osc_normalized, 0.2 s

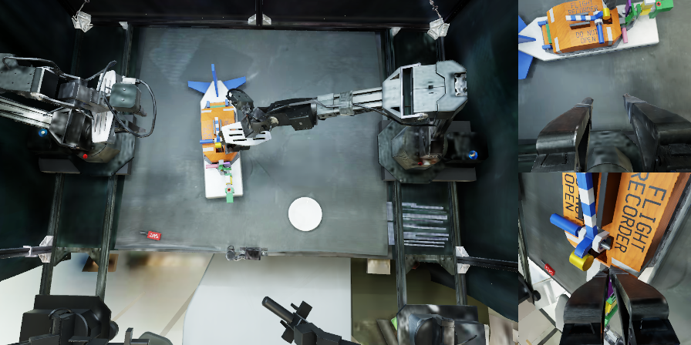R -28 77 96, -19 58 -79, 24 -76 -61, 0. L -6 266 257, 0 -48 -88, -100 1 0, 31. Camera -248 -16 963, 18 0 -98, 3 -100 0

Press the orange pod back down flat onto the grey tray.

[-0.002, 0.001, 0.002, 0.000, 0.000, 0.000, 0.99, 0.000, 0.000, 0.000, 0.000, 0.000, 0.000, 0.05]
